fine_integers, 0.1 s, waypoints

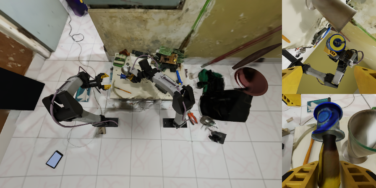R 371 81 324, 7 79 -61, 98 -15 -9, 26. L 334 264 344, 31 -91 -26, 65 1 76, 74. Camera 64 -6 943, 26 0 -97, 1 -100 0
37080,8059,32430,-18259,-14965,-8105,2650,33442,26437,34351,16149,8777,-2393,7413

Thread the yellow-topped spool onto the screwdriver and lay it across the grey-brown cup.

40492,7615,35542,-20616,-13799,-9141,0,33463,26945,35395,16292,8489,-1774,7476
